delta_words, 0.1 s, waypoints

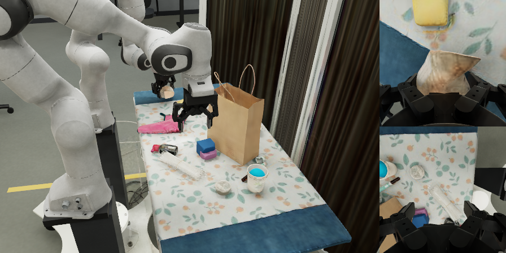R 17 558 849, 0 100 0, -97 0 -24, 85. L -131 777 1528, 16 98 14, -72 21 -66, 85. Camera 818, 0 55 84, 100 0 0

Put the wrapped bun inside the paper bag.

R right 0 tipaway 0 open 1 L right 2 down 1 tipaway 0 open 1
